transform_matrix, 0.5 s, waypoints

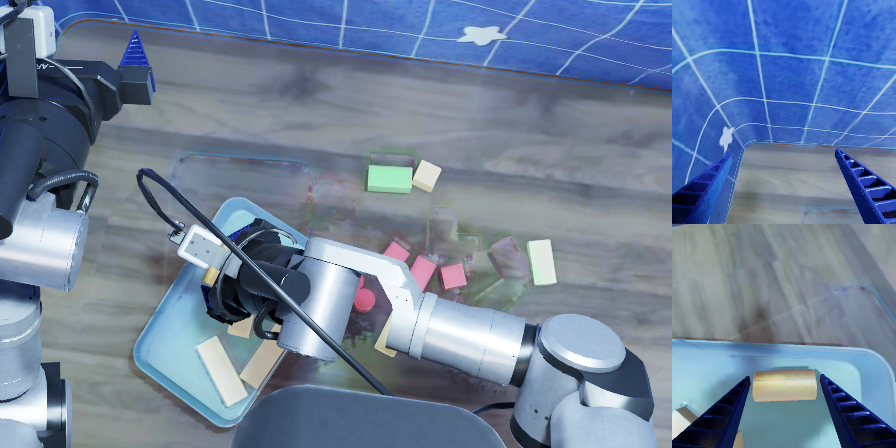R 302 176 31, 19 59 -78, 95 -32 0, 72. L 476 302 332, 88 8 -47, 8 -100 -1, 103. Camera 147 -2 1135, 20 3 -98, 13 -99 0
right matrix: 0.250 0.949 0.194 0.302 0.741 -0.317 0.593 0.176 0.624 -0.004 -0.782 0.031; gripper: 0.072
left matrix: 0.473 0.082 0.877 0.476 0.033 -0.997 0.075 0.302 0.881 -0.006 -0.474 0.332; gripper: 0.103

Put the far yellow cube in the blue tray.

right matrix: 0.238 0.953 0.188 0.303 0.743 -0.303 0.597 0.179 0.626 -0.002 -0.780 0.096; gripper: 0.050
